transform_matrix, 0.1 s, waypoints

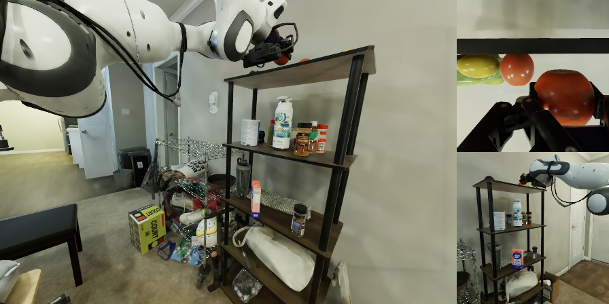R 898 -24 384, 98 6 -18, -6 100 -1, 53. Camera 289 -379 124, 67 71 -20, 73 -68 5
matrix: -0.182 -0.061 0.981 0.898 -0.018 0.998 0.058 -0.024 -0.983 -0.007 -0.183 0.384; gripper: 0.053

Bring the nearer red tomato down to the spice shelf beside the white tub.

matrix: -0.180 -0.062 0.982 0.876 -0.017 0.998 0.059 -0.017 -0.983 -0.006 -0.181 0.384; gripper: 0.013
